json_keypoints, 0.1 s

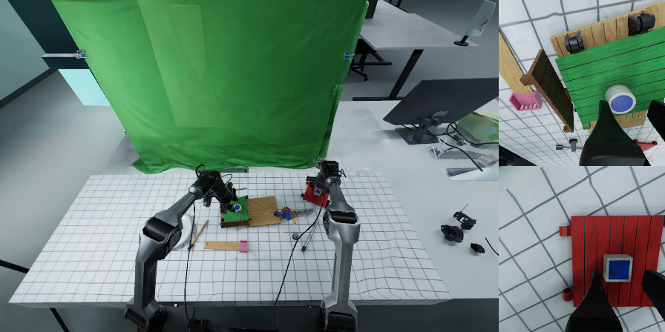R 524 -365 47, 16 -8 -98, -44 -90 0, 48. L 408 50 92, 2 -34 -94, 99 -14 8, 46. Camera -58 -43 899, 65 2 -76, 2 -100 -1
{"right": {"points": [505.2, -356.3, 165.0, 538.9, -334.8, 46.9, 509.1, -395.8, 46.8]}, "left": {"points": [405.0, 90.6, 204.5, 440.7, 45.3, 94.2, 375.2, 54.5, 89.1]}}

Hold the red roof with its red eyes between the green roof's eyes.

{"right": {"points": [506.9, -358.8, 153.5, 541.0, -337.4, 35.6, 511.8, -397.3, 35.1]}, "left": {"points": [405.1, 90.4, 204.7, 441.1, 45.1, 94.4, 375.0, 54.4, 89.3]}}
